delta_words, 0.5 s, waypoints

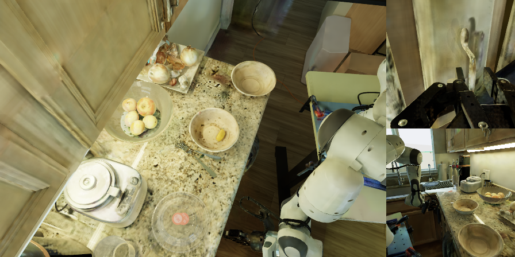R 131 1073 72, -86 48 21, 44 88 -21, 31. Camera 961, 0 89 46, 100 0 0

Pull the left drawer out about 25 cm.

R left 15 down 11 away 3 tipright 2 open 1
